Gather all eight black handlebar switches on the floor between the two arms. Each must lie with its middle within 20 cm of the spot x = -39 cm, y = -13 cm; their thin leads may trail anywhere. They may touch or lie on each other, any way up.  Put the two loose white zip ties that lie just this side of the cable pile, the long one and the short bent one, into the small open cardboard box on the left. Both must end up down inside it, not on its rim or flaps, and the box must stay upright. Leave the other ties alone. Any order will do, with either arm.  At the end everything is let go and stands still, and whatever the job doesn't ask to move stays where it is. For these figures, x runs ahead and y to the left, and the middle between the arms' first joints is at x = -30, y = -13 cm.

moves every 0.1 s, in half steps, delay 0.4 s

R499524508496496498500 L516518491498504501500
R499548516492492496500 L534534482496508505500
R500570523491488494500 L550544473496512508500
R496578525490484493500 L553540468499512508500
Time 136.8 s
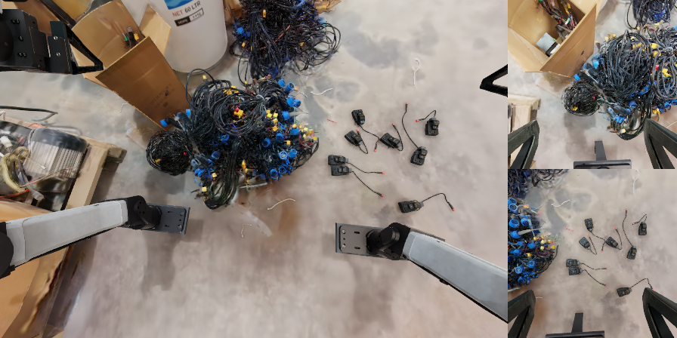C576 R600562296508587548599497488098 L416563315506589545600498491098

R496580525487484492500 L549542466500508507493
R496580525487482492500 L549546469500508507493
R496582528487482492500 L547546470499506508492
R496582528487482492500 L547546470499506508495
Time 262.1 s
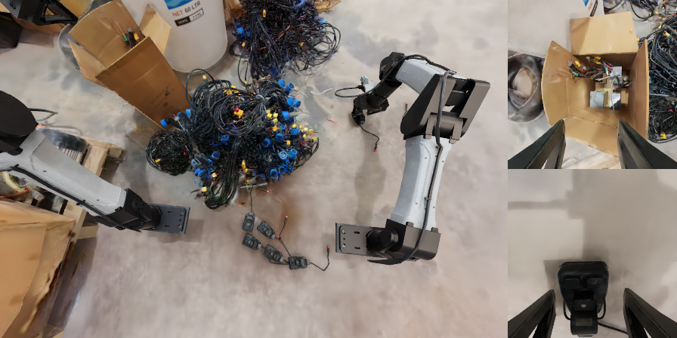C576 R610680351501600498600499510062 L394569358515584551568529433050

R493504508
R494500509
R494500509
R494500509
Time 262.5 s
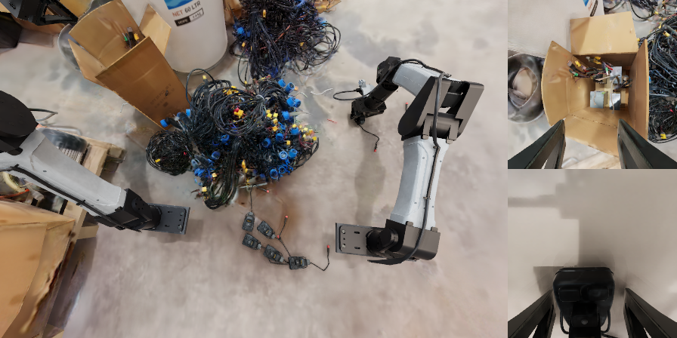C576 R610683350501600497600499510062 L394569358515584551568529433050

R495500506
R495500504500500500460
R497500502500500500460
R498500501500500500460
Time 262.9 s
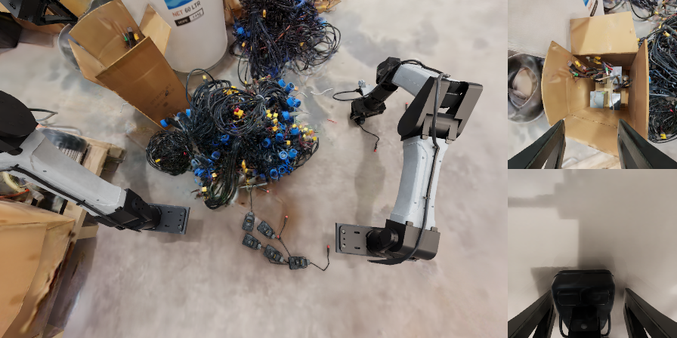C576 R610683351501600497600499510062 L394569358515584551568529433050

R499500498500500500460
R499500498500500500460
hold
hold
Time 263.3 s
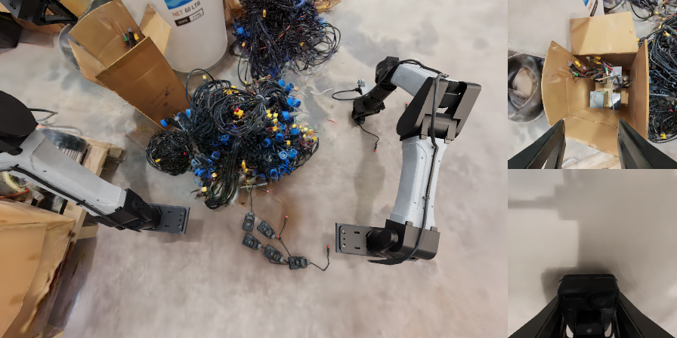C576 R609683352501600498600499509041 L394569358515584551568529433050

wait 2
R499472496
R498446494
R486408478500496500490
R477368472504492499490
R464342469509488498490
R458338471515484496490
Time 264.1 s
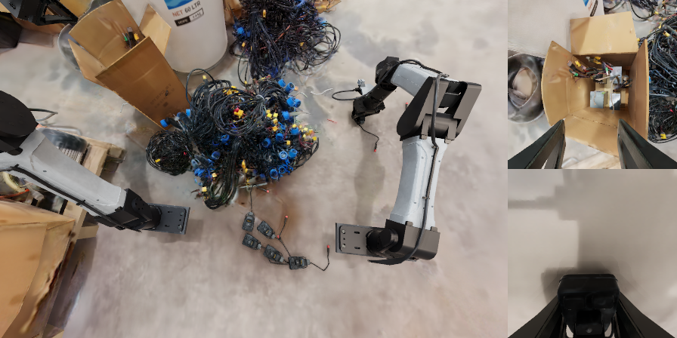C576 R609683351501600498600499509041 L394569358515584551568529433050

R457368462513484498490
R460400453507484500490
R462432446504484499490
R460448443504482499490
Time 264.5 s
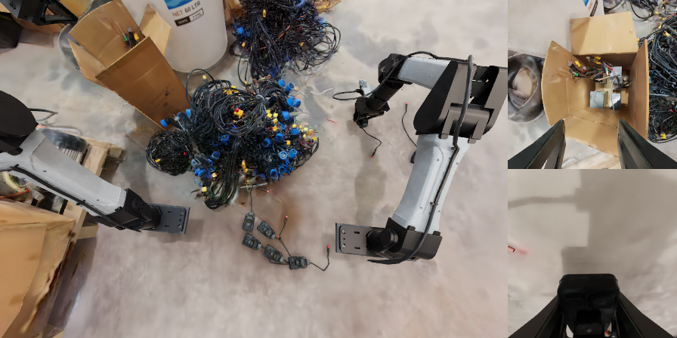C576 R604670342500600493599500512041 L394569358515584551568529433050

R456458441507482500490
R454460442507482500490
R456464441507482500490
R456468441507482500490
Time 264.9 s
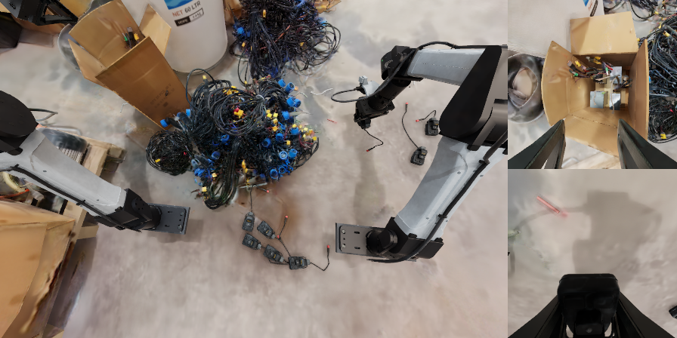C576 R595657331501600495598500520041 L394569358515584551568529433050

R456472441506482501490
R455472439504482499490
R455474439506482501490
R453474440507482500490
